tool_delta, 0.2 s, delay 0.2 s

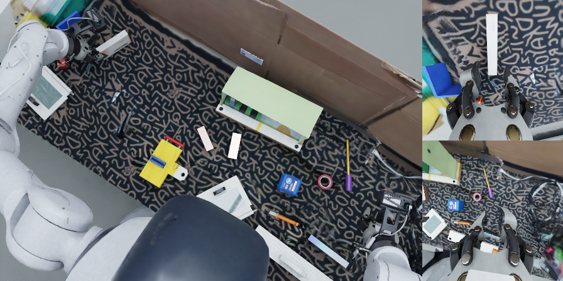R 418 1056 -10, 18 79 59, 95 0 -30, 24. L -352 1205 494, 40 87 29, 58 1 -81, 47. Camera 1272, 0 99 17, 100 0 0

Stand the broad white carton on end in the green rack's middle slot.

R500500500500500500501 L502500506500500500458
